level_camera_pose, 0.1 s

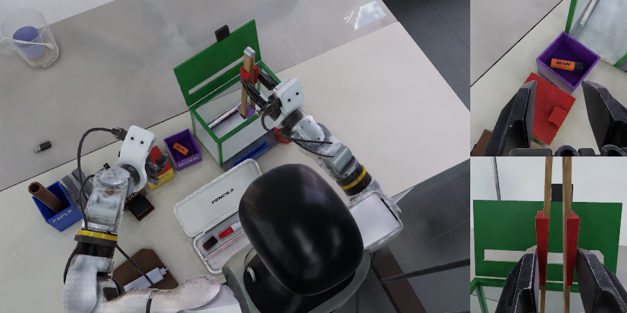R 31 765 484, -67 -6 74, 74 -1 67, 25. L -160 853 361, 31 67 68, 92 -2 -40, 36. Camera 968, 0 92 38, 100 0 0
R508691371433494574574499567025 L460713340531567568592498460036

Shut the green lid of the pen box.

R508682371433495574575500567000 L461708345531558575593495465036
